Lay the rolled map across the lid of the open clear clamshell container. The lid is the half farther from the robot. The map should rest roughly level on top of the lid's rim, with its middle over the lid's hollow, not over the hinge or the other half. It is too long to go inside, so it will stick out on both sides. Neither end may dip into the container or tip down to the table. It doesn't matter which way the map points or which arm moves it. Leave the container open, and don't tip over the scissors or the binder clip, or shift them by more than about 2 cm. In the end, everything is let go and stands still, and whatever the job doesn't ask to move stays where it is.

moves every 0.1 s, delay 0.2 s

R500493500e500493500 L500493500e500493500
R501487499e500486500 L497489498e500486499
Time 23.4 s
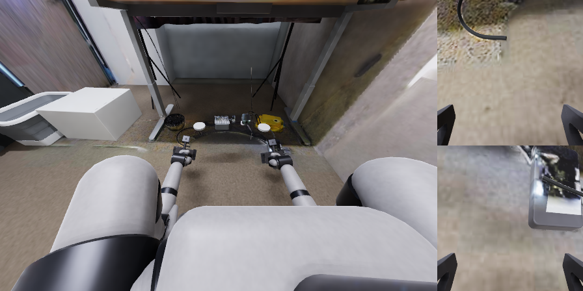C545 R586657382515567573598478500089e574603265 L446653386489563577598520497089e454603267

R501482499e500480500 L497484498e500480499
R500480499e500478500 L498481498e500479499
R500479500e500478500 L498479499e500478499
R500479500e500478500 L498480499e500478499
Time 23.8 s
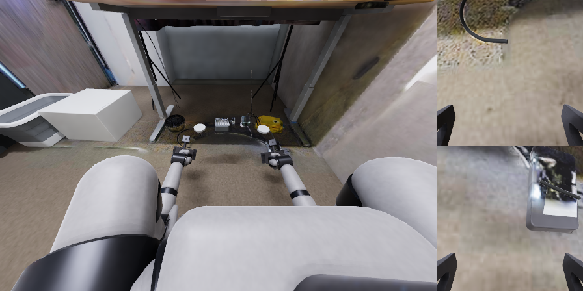C545 R586657382515567573598478500089e574604265 L446653386489563577598520497089e454603267

R500479500e500478500 L497480498e499478499
R500478500e500478500 L497480498e499478499
R501478500e500478500 L498480498e500478499
R501478500e500478500 L499480499e500478500
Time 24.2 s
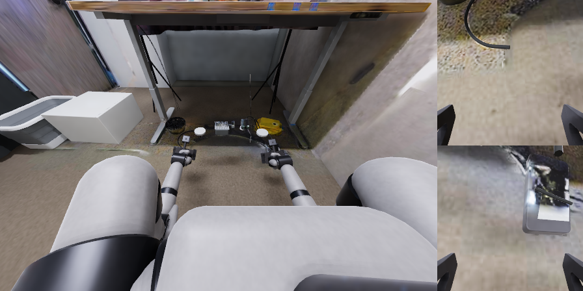C545 R586657382515567573598478500089e574604265 L446653386489563577598520497089e454603267

R500479500e500478500 L498480499e500478500
R500479500e500478500 L498481498e500478499
R500478500e500478500 L498480499e500478499
R501478500e500478500 L498480499e500478500
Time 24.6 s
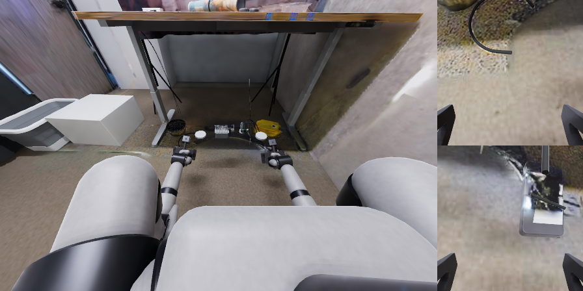C545 R586657382515567573598478500089e574604265 L446653386489563577598520497089e454603267

R501479500e500478500 L498480499e500478499
R500479500e500478500 L498479499e500478499
R500478500e500478500 L498479499e500478499
R501478500e500478500 L498479499e500478499
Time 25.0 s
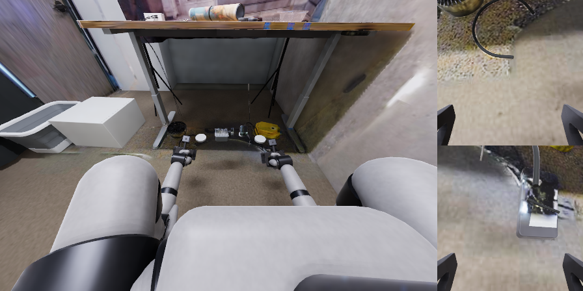C545 R586657382515567573598478500089e574604265 L446653386489563577598520497089e454603267

R500478500e500478500 L498479499e500478499
R500479500e500478500 L499480499e500478499
R500479500e500478500 L499479499e500478500
R501478500e500478500 L499479499e500478499
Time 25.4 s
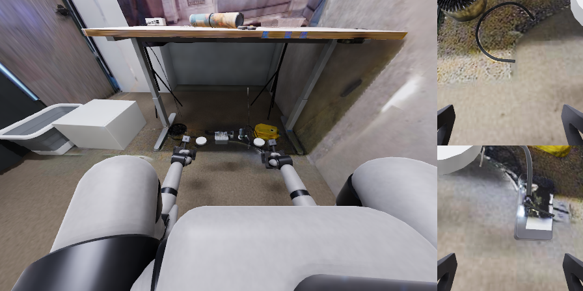C545 R586657382515567573598478500089e574604265 L446653386489563577598520497089e454603267

R501478500e500478500 L499479499e500478500
R500478500e500478500 L499479499e500478500
R500479500e500478500 L499479499e500478500
R500479499e500478500 L499479499e500478500
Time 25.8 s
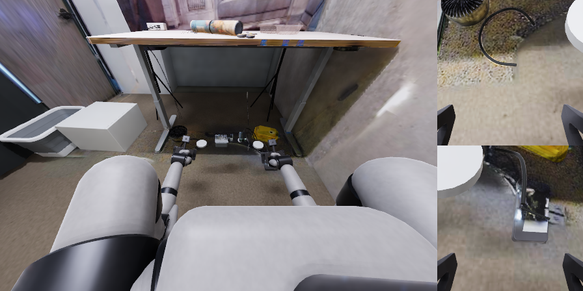C545 R586657382515567573598478500089e574604265 L446653386489563577598520497089e454603267

R500478500e500478500 L499479500e500478500
R501479499e500478500 L499478500e500478500
R501479499e500478500 L499478500e500478500
R500479499e500478500 L499478500e500478500
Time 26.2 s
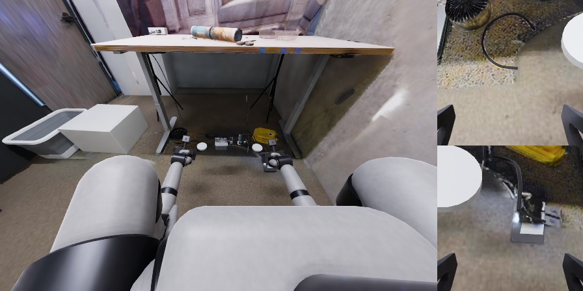C545 R586657382515567573598478500089e574604265 L446653386489563577598520497089e454603267

R500480499e500478500 L500478499e500478500
R500479500e500478500 L500479499e500478500
R500479499e500478500 L500479500e500478500
R500479499e500478500 L499478500e500478500
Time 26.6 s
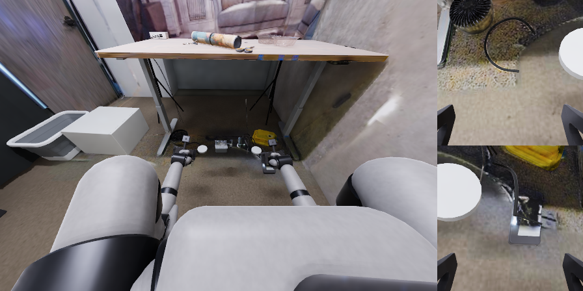C545 R586657382515567573598478500089e574604265 L446653386489563577598521497089e454603267

R501480500e500478500 L499478500e500478500
R501479500e500478500 L500478500e500478500
R500479500e500478500 L500478500e500478500
R500479500e500478500 L500478500e500478500
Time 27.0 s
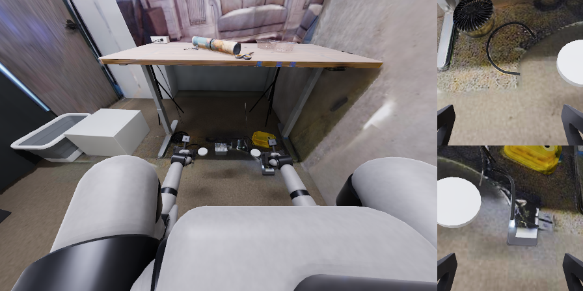C545 R586657382515567573598478500089e574604265 L446653386489563577598521497089e454603267

R500478500e500478500 L499479499e499478500
R500478500e500478500 L499479499e500478500
R501478500e500478500 L500478500e500478500
R501479500e500478500 L500478500e500478500
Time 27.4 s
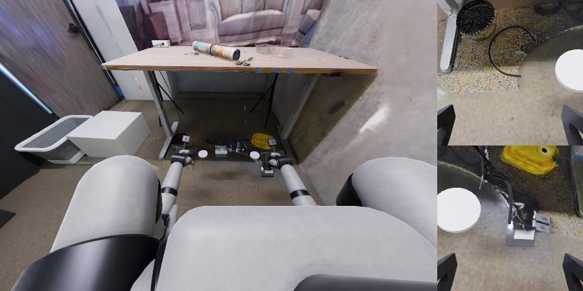C545 R586657382515567573598478500089e574604265 L446653386489563577598521497089e454603267

R500479500e500478500 L500478500e500478500
R500478500e500478500 L500478500e500478500
R501478500e500478500 L500478500e500478500
R501479500e500478500 L500478500e500478500
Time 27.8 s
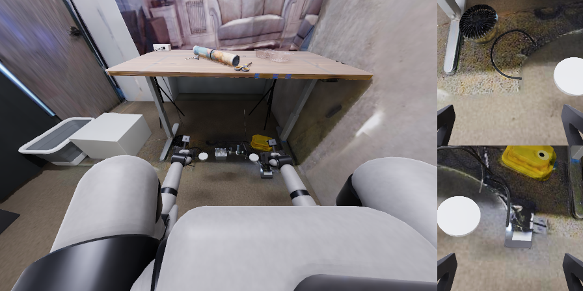C545 R586657382515567573598478500089e574604265 L446653386489563577598521497089e454603267

R500479500e500478500 L500478500e500478500
R500478500e500478500 L500478500e500478500
R500478500e500478500 L500478500e500478500
R500478500e500478500 L500478500e500478500
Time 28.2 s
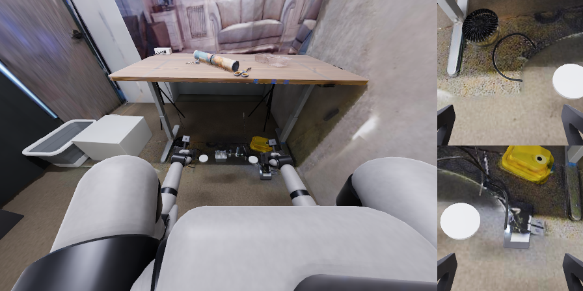C545 R586657382515567573598478500089e574604265 L446653386489563577598521497089e454603267

R501479500e500478500 L500478500e500478500
R501479500e500478500 L500478500e500478500
R500478500e500478500 L500478500e500478500
R500478500e500478500 L500478500e500478500
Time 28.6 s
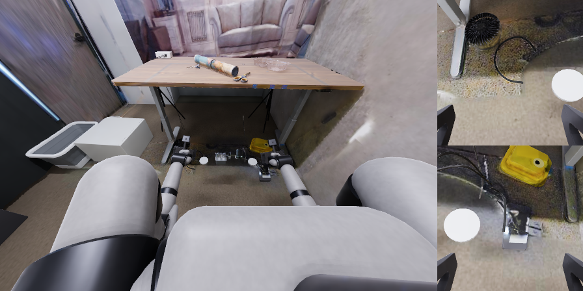C545 R586657382515567573598478500089e574604265 L446653386489563577598521497089e454603267

R500479500e500478500 L500478500e500478500
R500478500e500478500 L500478500e500478500
R501478500e500478500 L500478500e500478500
R501485499e500484500 L500484500e500483500
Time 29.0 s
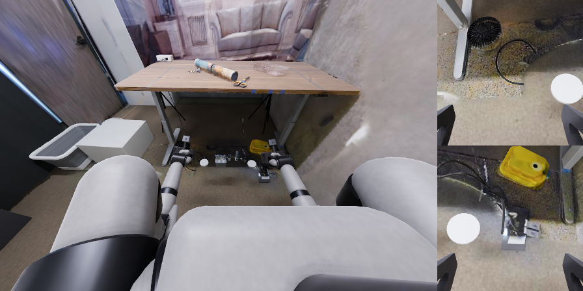C545 R586657382515567573598478500089e574604265 L446653386489563577598521497089e454603267

R500492499e500491500 L500492500e500491500
R500497499e500496500 L499497499e500496500
Re500497500 Le500497500
Re499497500 Le500497500
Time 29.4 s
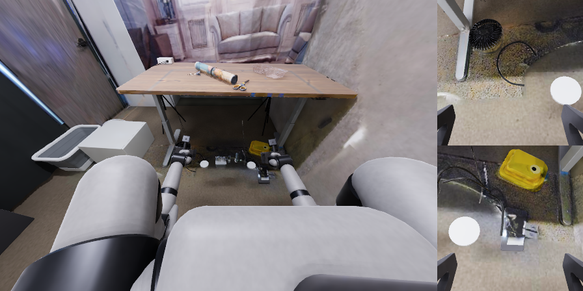C545 R586657382515566573598478500089e574604265 L446653386489563577598521497089e454603267

Re499497500 Le500497500
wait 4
R500492500e500492500 L500492500e500492500
R500486500e500485500 L500485500e500485500
R500480500e500479500 L500480500e500479500
R499479500e500478500 L500478500e500478500
R500479500e500478500 L500478500e500478500
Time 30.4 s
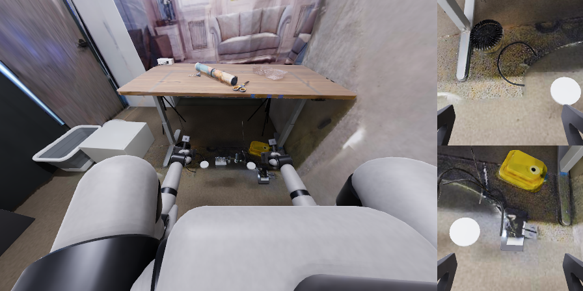C545 R586657382515567573598478500089e574604265 L446653386489563577598521497089e454603267

R500479500e500478500 L500478500e500478500
R500479500e500478500 L500478500e500478500
R500478500e500478500 L500478500e500478500
R500479500e500478500 L500478500e500478500
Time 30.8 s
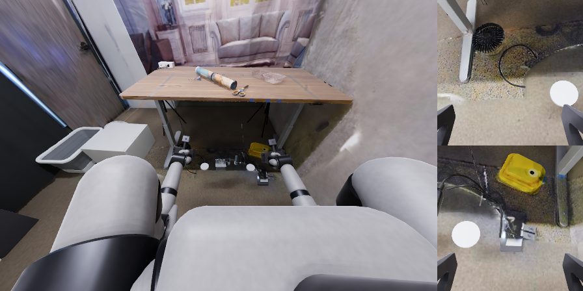C545 R586657382515567573598479500089e574604265 L446653386489563577598521497089e454603267

R500479500e500478500 L500478500e500478500
R500479500e500478500 L500478500e500478500
R500479500e500478500 L500479500e500478500
R500479500e500478500 L500478500e500478501
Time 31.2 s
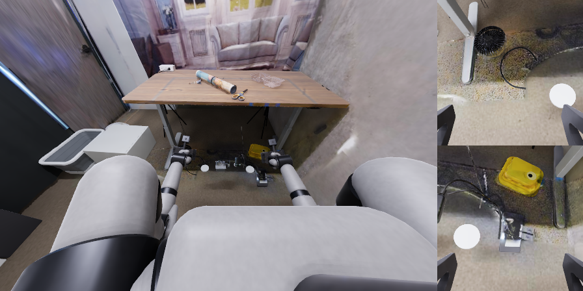C545 R586657382515567573598479500089e574604265 L446653386489563577598521497089e454603267

R500478500e500478500 L500478500e500478500
R500478500e500478500 L500479500e500478500
R500478500e500478500 L501479500e500478500
R500478500e500478500 L500479500e500478500
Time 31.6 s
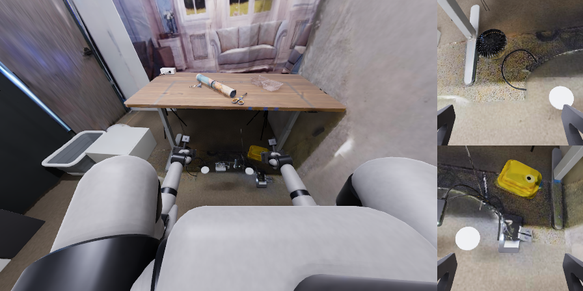C545 R586657382515567573598479500089e574604265 L446653386489563577598521497089e454603267

R500479500e500478500 L500478500e500478500
R500479500e500478500 L500478500e500478500
R500478500e500478500 L500479500e500478500
R500477500e500478500 L500478500e500478500
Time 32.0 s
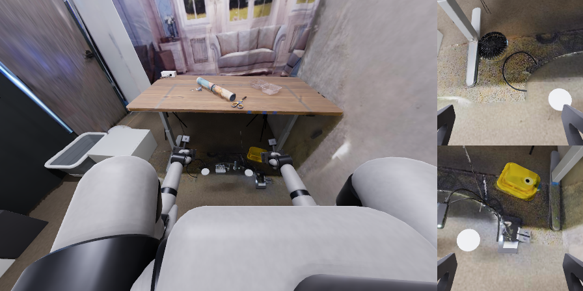C545 R586657382515567573598479500089e574604265 L446653386489563577598521497089e454603267

R500478500e500478500 L500479500e500478500
R500479500e500478500 L500479500e500478500
R500479500e500478500 L500479500e500478500
R500478500e500478500 L500479500e500478500
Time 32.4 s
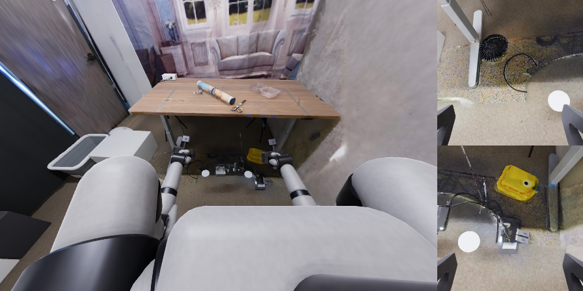C545 R586657382515567573598479500089e574604265 L446653386489563577598521497089e454603267

R501477500e500478500 L500479500e501478500
R501478500e500477500 L500478500e500478500
R500479500e500477500 L501478500e500478500
R500478500e500478500 L500478500e501478500
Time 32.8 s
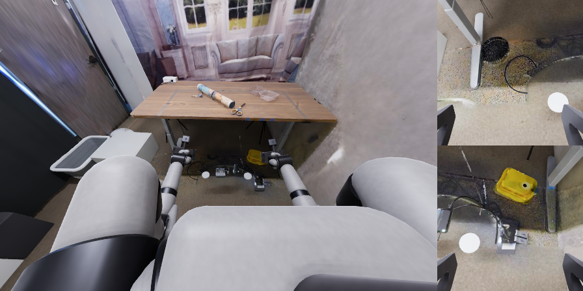C545 R586657382515567573598479500089e574604265 L446653386489563577598521497089e454603267

R500477500e500478500 L500478500e500478500
R500478500e500478500 L501478500e500478500
R500479500e500478500 L500478500e500478500
R500478500e500478500 L500478500e500478500
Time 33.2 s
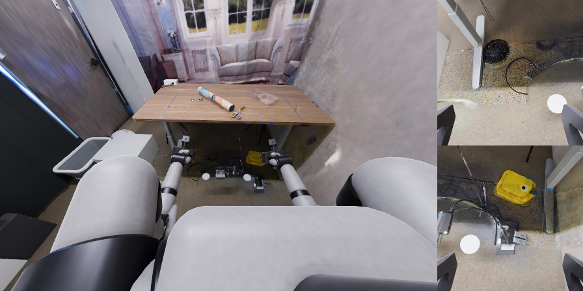C545 R586657382515567573598479500089e574604265 L446653386489563577598521497089e454603267

R500478500e500478500 L500479500e500478500
R500478500e500478500 L500479500e500478500
R500478500e500478500 L500478500e500478500
R500479500e500478500 L500478500e501478500
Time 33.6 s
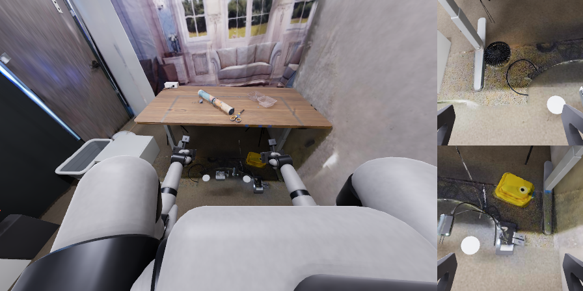C545 R586657382515567573598479500089e574604265 L446653386489563577598521497089e454603267

R500484500e500483500 L500483500e501483500
R500490500e500490500 L501490500e500490500
R501497499e500495500 L501497500e500495500
R501498499e499497500 Le501497500
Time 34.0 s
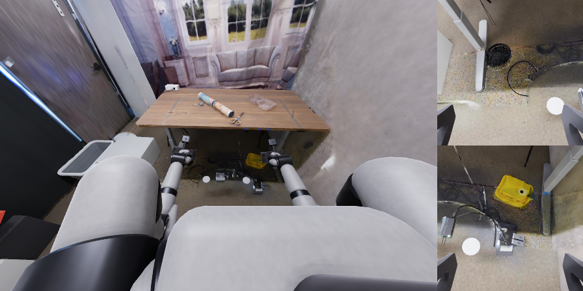C545 R586657382515567573598479500089e574604266 L446653386489563577598521497089e454603267

R501498500e499497500 Le501497500
Re499497500 Le501497500
hold
hold
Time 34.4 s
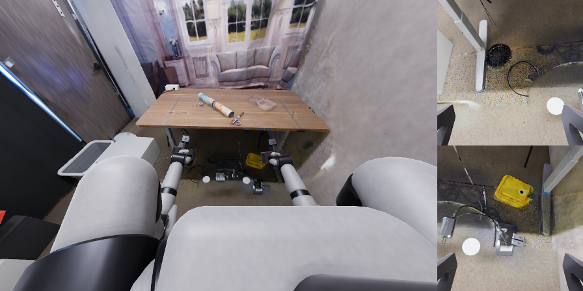C545 R586656382514567573598479500089e574604265 L446652386489563577598521497089e453603266

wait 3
L500498500
hold
R490484500501495502500 L492489487499505501500
R481470499503489504500 L484480475499509502500
R476462500505484506500 L476477465498514504500
R475465498504482507500 L472479460497516505500
R478471496503482507500 L475479461497518505500
R480472497503482507500 L479480465497519505500
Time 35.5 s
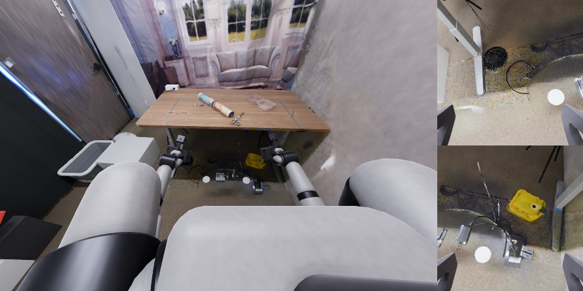C545 R579644383499563578598484514089e580603262 L441644376499563577596523482089e442601256

R481472498504482507500 L482481467497519505500
R485469499505483507500 L483481469497519505500
R485470499505483507500 L485483469496519505500
R483470500506482507500 L486484470496519505500
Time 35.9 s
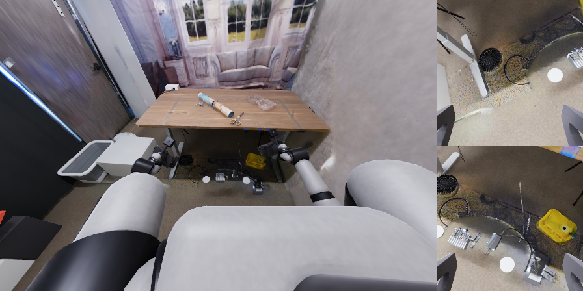C545 R570633381472558576592494539089e588600259 L432635363515566574586528457089e427593241

R484469500506482507500 L488484470497519504500
R485468501506482507500 L488485470497519504500
R486468501506483507500 L488486470496519504500
R485470501505483507500 L487485470496519504500
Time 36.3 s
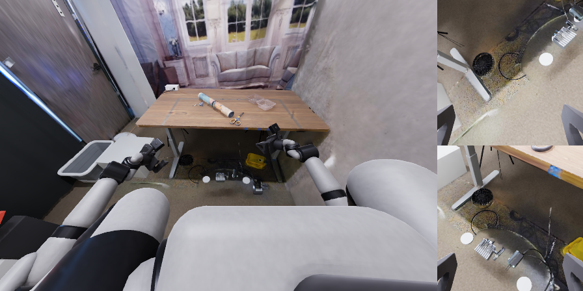C545 R562623380447549569579500561089e593596259 L425626352529570566569533436089e419585231

R485471500505482507500 L484484470496518504500
R485469500505482507500 L484483469496518504500
R483467500505482507500 L483481469497518504500e506503492
R482465500506483507500 L481479468498518504500e507505496
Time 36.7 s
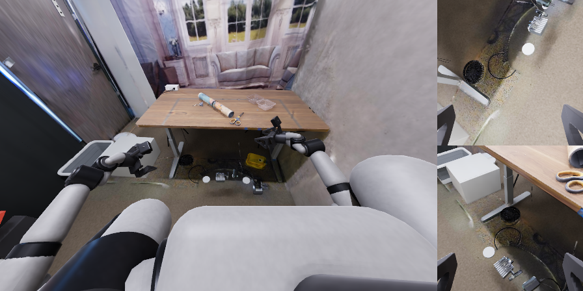C545 R556613380429539558564502577089e596592262 L420620342540574555550533420089e418581225

R479463499506482507500 L477475466498517504500
R476463498505482508500 L475471465498517504500
R476460499504484507500 L479474467499514503500
R476458499504486506500 L480477468499511503500
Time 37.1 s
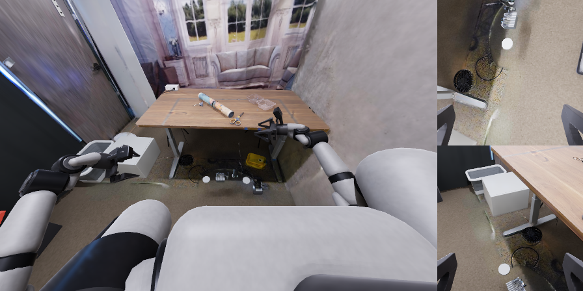C545 R549599380412528538540501592089e597587270 L411610326549579538520532407089e420581223

R485473500503492504500 L489486481499506502500
R494490500502497502500 L496495494e497493498
R498501499 Le497494498
R499502498
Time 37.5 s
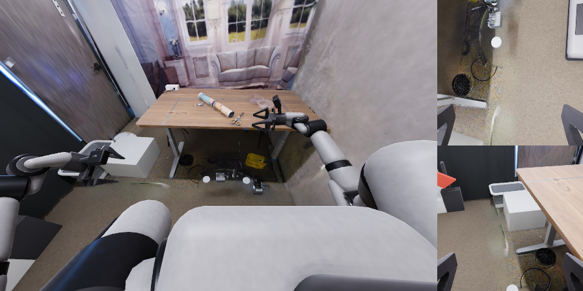C545 R542586380406520526526499596089e596584276 L405603317550581531508531405089e419580222

R498500498 L498497500
R498500498 L498497500
R498500499 L499497500
L500498500
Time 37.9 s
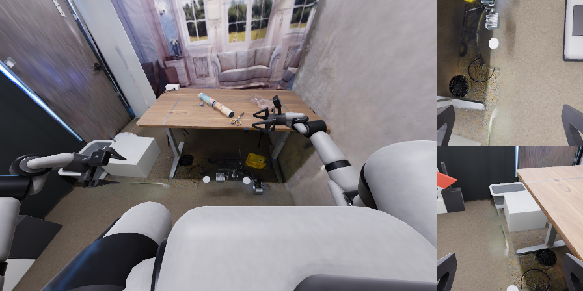C545 R542586380405520526526499597089e596584276 L405604316551581530507530405089e419579222

hold
B505502495
B509504492
B514505489
L500498501 B517506488
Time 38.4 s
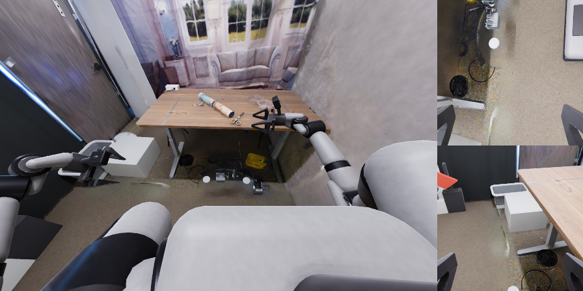C545 R542586379405520525525499597089e596584276 L405604316551581530507530405089e419579222

L500498501 B518507487
B518507487
B517508487
B517507487
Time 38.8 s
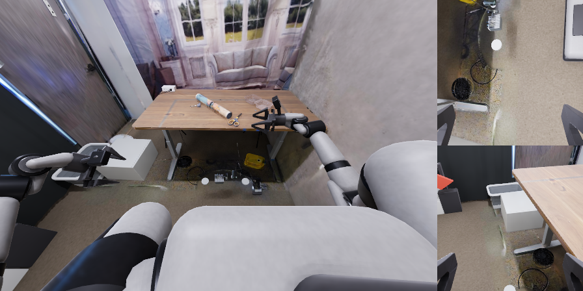C545 R542586379405520525525499597089e596584276 L405604316550581530507530405089e419579222

B517507488
B517507488
B517507488
B517508487
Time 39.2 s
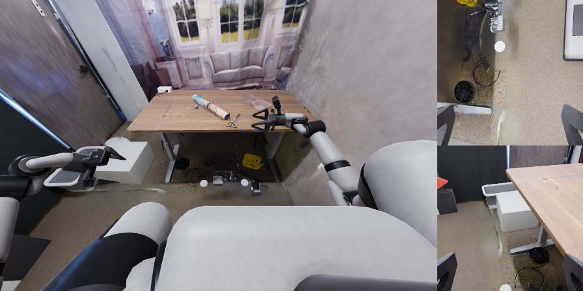C545 R542586379405520525525499597089e596584276 L405604316550581530507531405089e419579222

B517508487
B518508487
B518507488
B518507488
